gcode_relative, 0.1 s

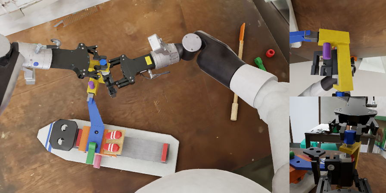R 477 -40 139, 9 100 3, 99 -9 6, 46. L 485 -29 229, -28 -82 -50, 95 -32 1, 19. Camera 154 5 979, 25 -12 -96, -44 -90 0

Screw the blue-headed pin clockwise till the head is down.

T1 G91 G1 X0.0 Y0.0 Z0.0 A0.0 B0.0 C0.0 S0.5
T2 G91 G1 X0.6 Y0.0 Z-1.4 A0.0 B0.0 C0.0 S32.4
